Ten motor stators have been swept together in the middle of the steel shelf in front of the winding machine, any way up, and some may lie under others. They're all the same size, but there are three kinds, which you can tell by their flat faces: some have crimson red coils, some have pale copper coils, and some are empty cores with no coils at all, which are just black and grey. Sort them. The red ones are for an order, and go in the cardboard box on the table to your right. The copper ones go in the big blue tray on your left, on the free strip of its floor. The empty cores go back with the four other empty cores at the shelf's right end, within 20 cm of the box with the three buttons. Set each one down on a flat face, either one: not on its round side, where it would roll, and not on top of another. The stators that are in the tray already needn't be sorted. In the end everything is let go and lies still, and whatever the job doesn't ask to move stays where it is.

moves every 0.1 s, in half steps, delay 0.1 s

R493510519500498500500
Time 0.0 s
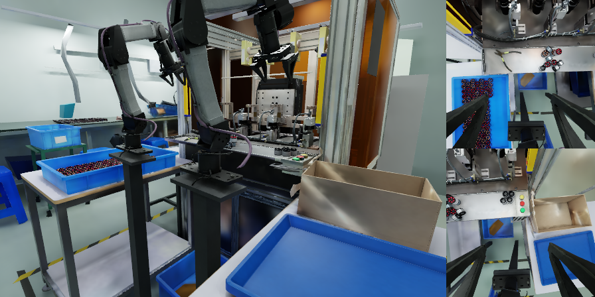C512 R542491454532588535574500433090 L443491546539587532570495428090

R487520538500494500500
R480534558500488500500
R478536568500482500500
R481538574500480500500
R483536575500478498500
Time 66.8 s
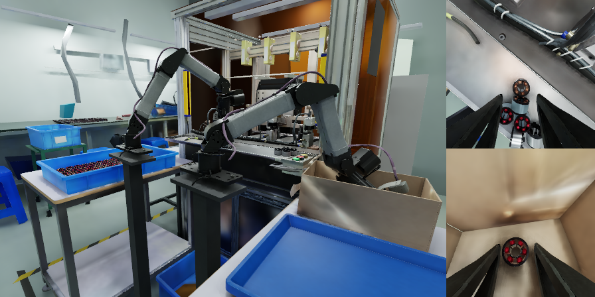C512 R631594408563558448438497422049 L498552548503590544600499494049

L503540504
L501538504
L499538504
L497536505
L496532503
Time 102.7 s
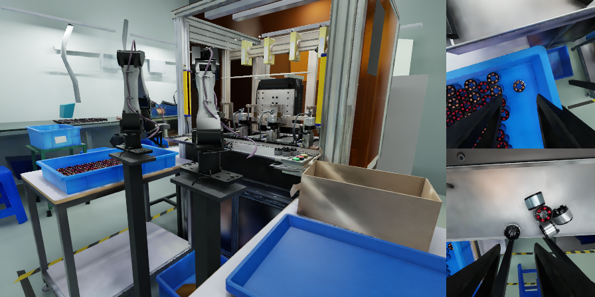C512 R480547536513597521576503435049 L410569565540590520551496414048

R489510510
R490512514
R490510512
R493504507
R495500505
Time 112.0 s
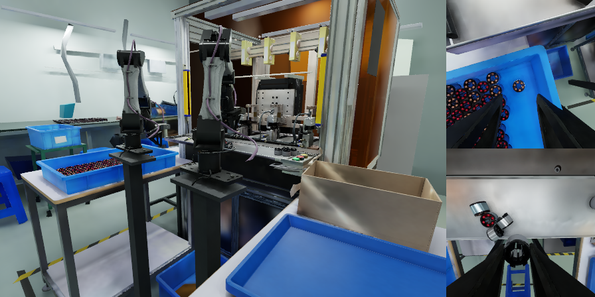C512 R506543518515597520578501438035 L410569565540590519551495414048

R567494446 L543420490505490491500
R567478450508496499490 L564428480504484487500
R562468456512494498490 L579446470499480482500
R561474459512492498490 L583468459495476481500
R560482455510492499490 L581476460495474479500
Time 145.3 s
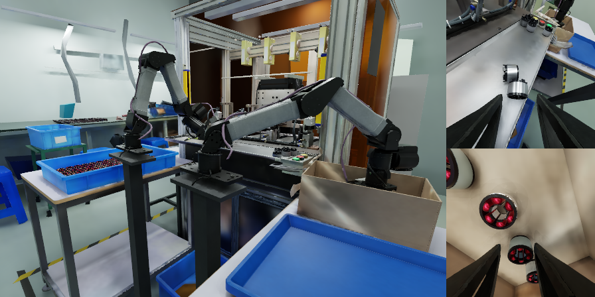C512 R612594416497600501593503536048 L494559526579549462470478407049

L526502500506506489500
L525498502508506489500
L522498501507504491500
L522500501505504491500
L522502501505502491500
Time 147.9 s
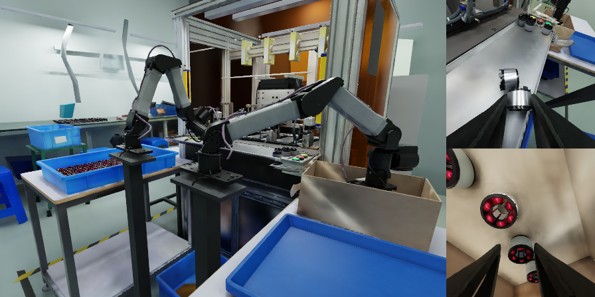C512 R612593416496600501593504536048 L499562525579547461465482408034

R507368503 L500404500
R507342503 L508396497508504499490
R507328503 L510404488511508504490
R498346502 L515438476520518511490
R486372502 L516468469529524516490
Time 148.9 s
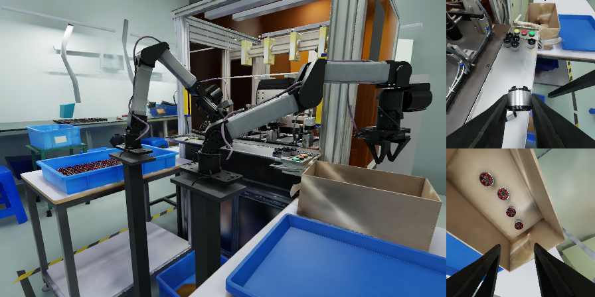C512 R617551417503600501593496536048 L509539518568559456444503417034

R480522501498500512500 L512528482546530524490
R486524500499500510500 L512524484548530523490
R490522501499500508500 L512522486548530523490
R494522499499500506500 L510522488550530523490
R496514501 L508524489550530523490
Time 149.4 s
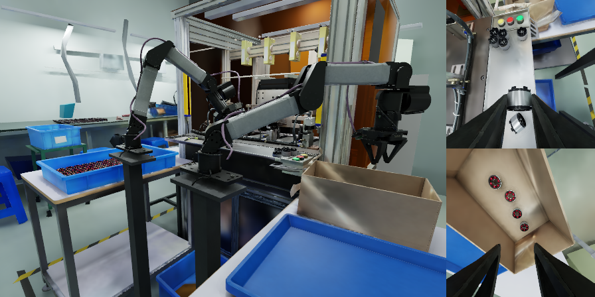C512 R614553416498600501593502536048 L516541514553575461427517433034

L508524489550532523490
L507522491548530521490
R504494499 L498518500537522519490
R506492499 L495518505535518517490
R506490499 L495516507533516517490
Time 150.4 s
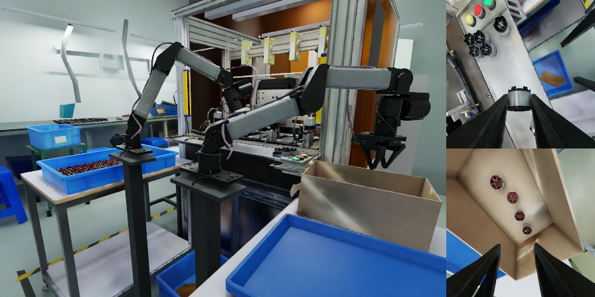C512 R613556416495600501593505536048 L525543508534592479409526466034

R504486499 L496510503524514513490
R504488499 L493508505520510511490
R504490499 L490506512516504510490
R500494500 L486506514511502508490
L486504514509500509490
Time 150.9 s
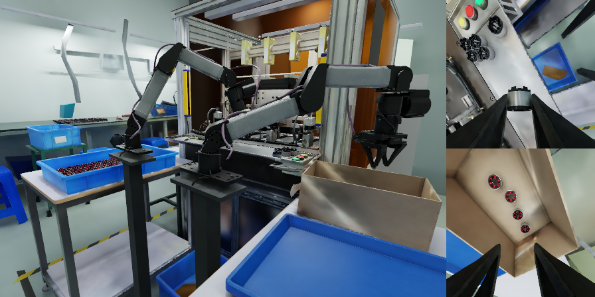C512 R614554416498600501593502536048 L526544507530594484407526474034

R492504499 L488504512509500507490
R492506499 L488504512509500507490
R494506499 L489504510507500505490
R496506501 L493502507505500503490
R498504500 L496500503
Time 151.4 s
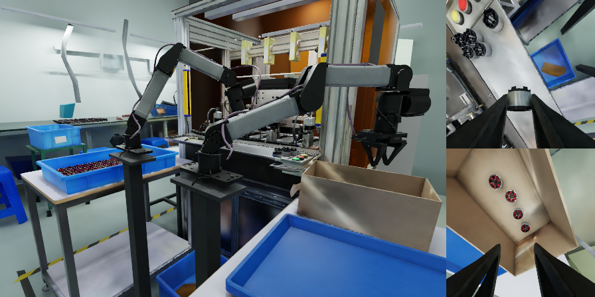C512 R614554416497600501593502536048 L525544508528595487406524475034

R500504500
hold
hold
R500506500
R496512501
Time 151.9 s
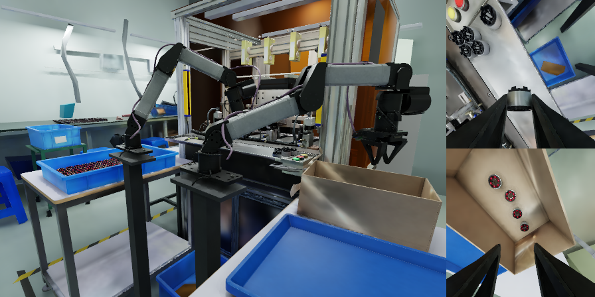C512 R614552416498600501593502536048 L524544509527596488406524475034

R496514501
R498512500
R500506500
R502506500
R502506500 L513500490508508503490
R502506500 L525504480515514506490
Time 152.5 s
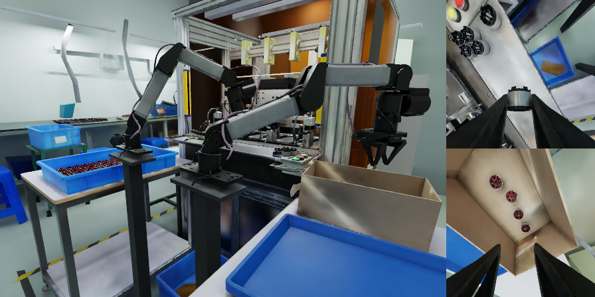C512 R613553416497600500593503536048 L524544509527596489406524476034

R502506500 L535508475525522508490
R500506500 L528516474532526513490
R500506500 L519520481539528518490
R500508500 L517520489541528520490
R498506500 L515520492543530520490
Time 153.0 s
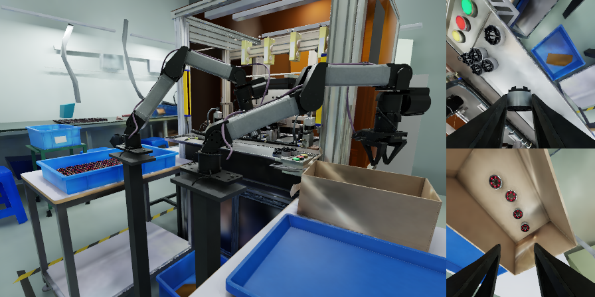C512 R614553416497600501593502536048 L535544501523597501403523497034

R498506500 L513522494543530520490
R498506500 L509526495544530522490
R498506500 L510530497546530522490
L506536499546530522490
L505542503546530522490
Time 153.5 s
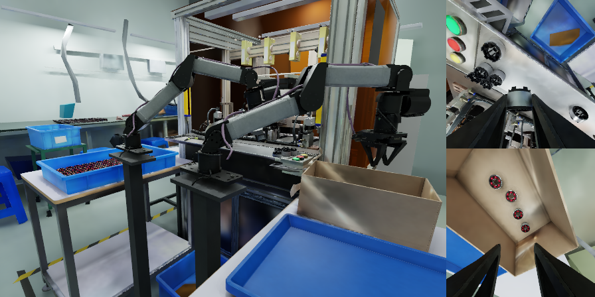C512 R614554416497600500593503536048 L542546496519597518403515520034

L501546508546530522490
L500548512548530521490
L494534517537522517490
L493530519528516512490
L495524521522510509490
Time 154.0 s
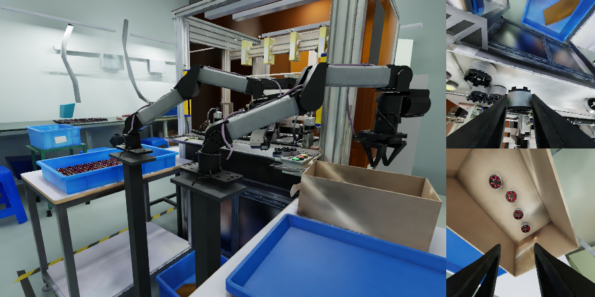C512 R614554416497600500593503536048 L544553493515592536408500539034

L497528521519508507490
L494534517517506508490
L492536513515506508490
L488540512511504508490
L488540512509502509490
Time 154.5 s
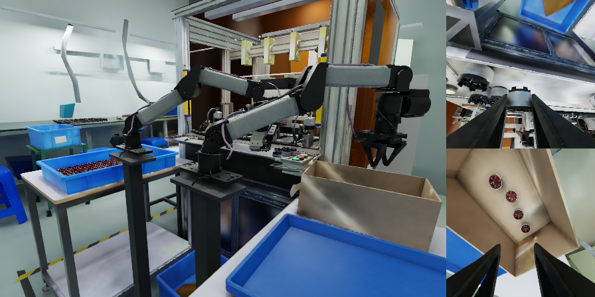C512 R614554416497600500593503536048 L545555494517590541410497544034

L490538512509500507490
L490536512509500507490
L488534512509500507490
L486530512507500507490
L485526510507500507490
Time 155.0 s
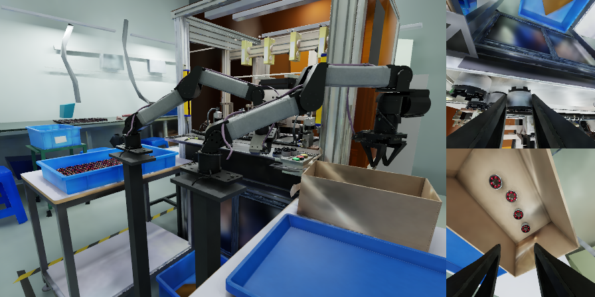C512 R614554416497600500593503536048 L545558495517589542411496544034

L487522510507500507490
L487518510507498507490
L487518510507498507490
L489518510507500505490
L489512508505500505516
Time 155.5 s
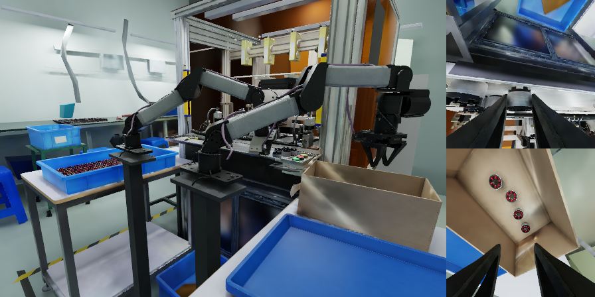C512 R614554416497600500593503536048 L545559495516589543411494544034

L493506505503500504516
L496502503500500502515
L496502501
hold
hold
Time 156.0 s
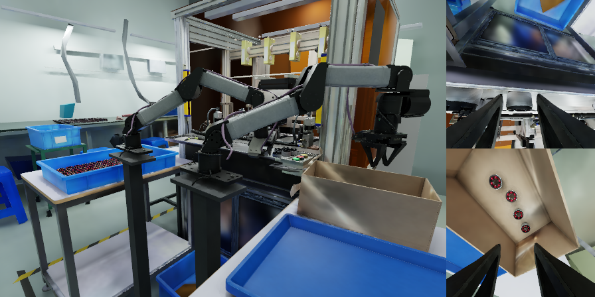C512 R614554416497600500593503536048 L544560496515588545411492544049

hold
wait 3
R477498507 L500476500
R455496513502502500500 L500450502498498498500
R442480521505504495500 L487426510495488495500
R472450532511504478500 L478404517494480489500
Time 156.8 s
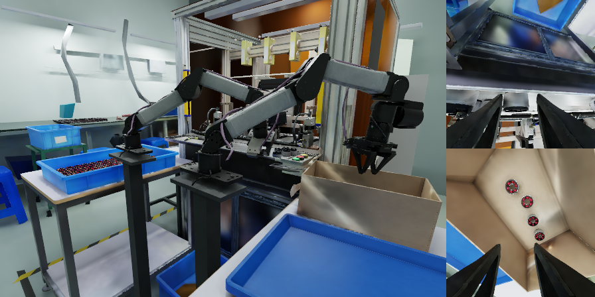C512 R603560416484599500592515535048 L543560496513588545411490544049

R499446535512504472500 L476410516494478487500
R485456539517506477500 L465404523491468479500
R466470541520508485500 L458408532488458473500
R442476543523508493500 L447420540486450472500
R442468547525508492500 L452426542483446468500
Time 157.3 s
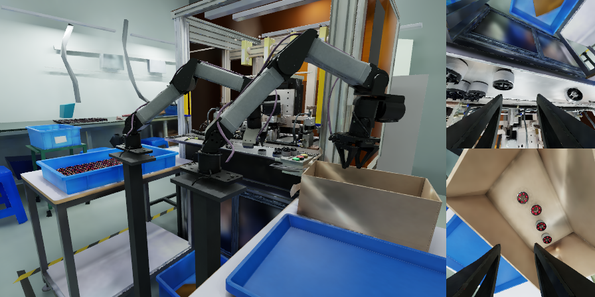C512 R592556419489599505594509532048 L534550499508589545405493531049

R445464551527510490500 L453432539483446464500
R445466551527510490500 L455438535482446462500
R441468549527510492500 L454442533482444462500
R439470549527510492500 L456446533482444462500
R439472551527510494500 L456450533482444462500
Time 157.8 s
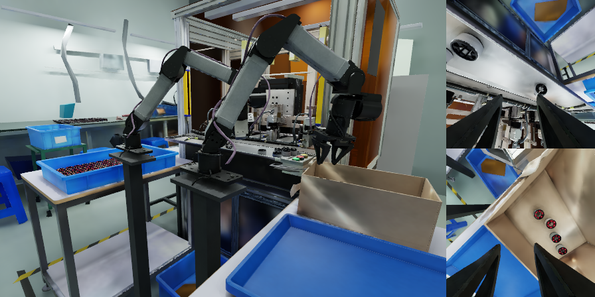C512 R575555425487598518596508527048 L519544508504590543400504501049

R439472553527510494500 L452454533482444462500
R440472557527510494500 L452454533482444462500
R438474558528512496500 L452456533482444460500
R438474562528512496500 L454458533482444460500
R441474563528512496500 L454462533482444462500
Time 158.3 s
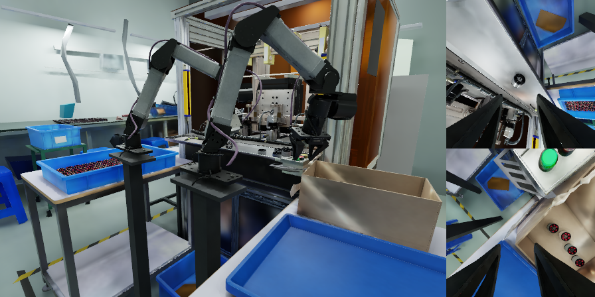C512 R558553432487595530597507522048 L504541516503592539406516469049

R443474567530512496500 L456464533482446462500
R444474571530512498500 L454466533482446462500
R446476575530512498500 L452468531484446462500
R449476578530512500500 L454466531484446462500
R451476580530514500500 L456468533484446462500
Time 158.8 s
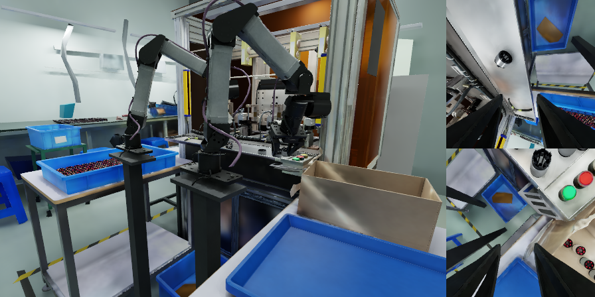C512 R543552443487590542598506517048 L489539523504594534424525440049

R454474584530514500500 L456470533485446464500
R456474587530514500500 L454474533485446464500
R461472589533516501500 L454474533487446464500
R465474592533516501500 L454476533487448464500
R467472594533516503500 L454474533487448464500
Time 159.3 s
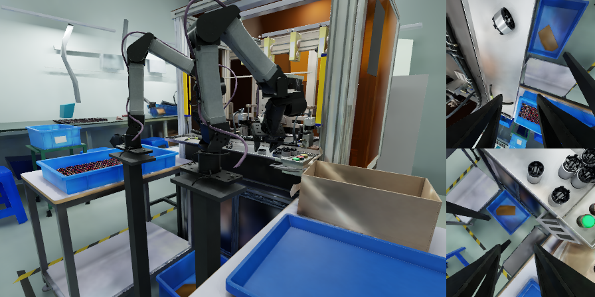C512 R530551456488584552599507513048 L475538530506595529451528418049

R472470599533516503500 L456474533487448464500
R476468601533516501500 L456476533487448464500
R479468604535518501500 L457478535487448466500
R481466606535518501500 L457478535489450465500
R488464609535518501500 L457478535489450465500
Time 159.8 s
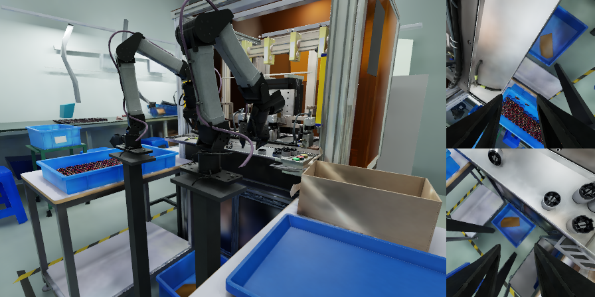C512 R518551473487577563599511507048 L459537537509596525488526404049

R494460610536518499500 L456478533489450465500
R496464610534520499500 L457478535491452465500
R494470608533520501500 L457478535491452465500
R492468608535518501500 L457478535491452465500
R494464610536518499500 L459478536491452465500
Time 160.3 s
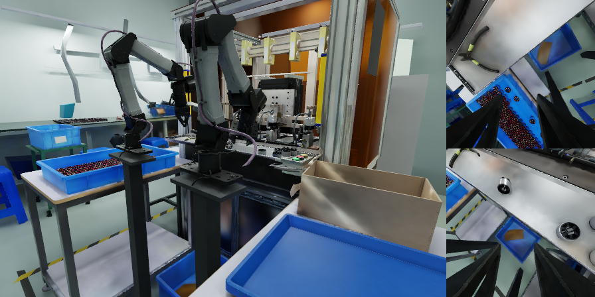C512 R513551489489569572599514503048 L447537543513597523519520404049

R492460610536518499500 L459478536491454467500
R490458613538518498500 L457480535493454467500
R491456615538518498500 L457480535493456469500
R493450620538518496500 L456478533493456469500
R497442618538516494500 L457478537493458469500
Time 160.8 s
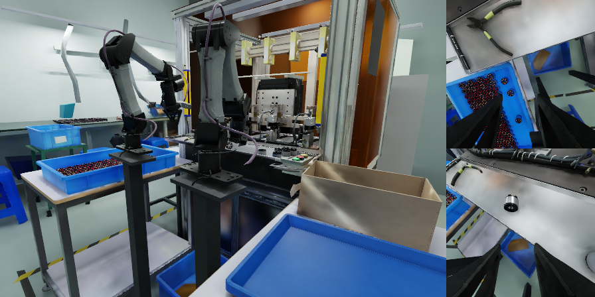C512 R506554504491563577598517497048 L434537549517596521551510415049

R502438611536514495500 L461476534496462470500
R505440590532510495500 L474476530498472474500
R507452572525508494500 L484474529501482480500
R506458558523506495500 L490474530503490481500
R503464550521504495500 L491472532506492485500
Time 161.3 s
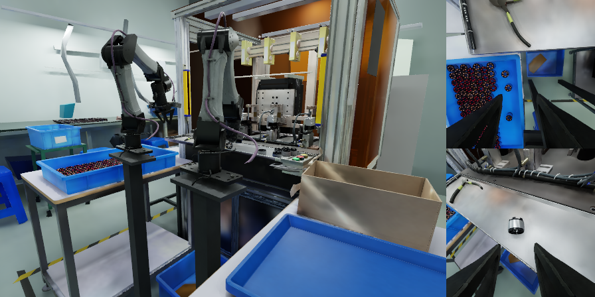C512 R504552517496557582598517493048 L424538552522596520569499428049

R503464548519502495500 L492472531506496487500
R503460546519502495500 L498472527508498487500
R504454544521502495500 L500472526508500489500
R504456538519500495500 L500472524508502489500
R503458536519500495500 L498472527509502491500
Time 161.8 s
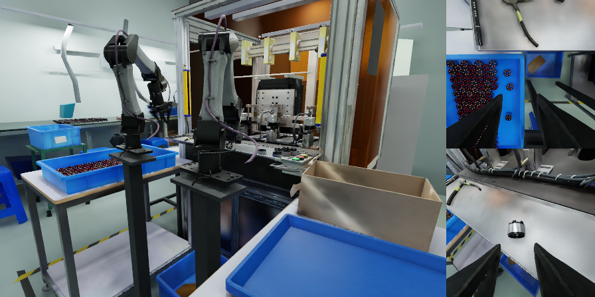C512 R504553519497557582598517492048 L420537554523595520573497431049

R503458534519500495500 L498472527509502491500
R503458534519500495500 L500472524509502491500
R502462530518500495500 L505472521509502491500
R503472522514500498500 L509474519511502490500
R502484512508500499500 L511474519511502490500
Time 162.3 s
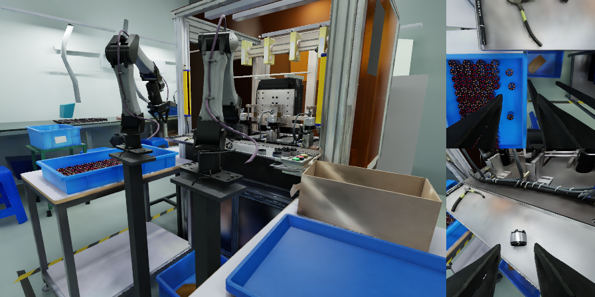C512 R504549523497551586599516494048 L418537556523595519573496431049

R501496504 L511474519509502491500
L511474519509500491500
L509476517509500493500
L506486511507500495500
L503492506
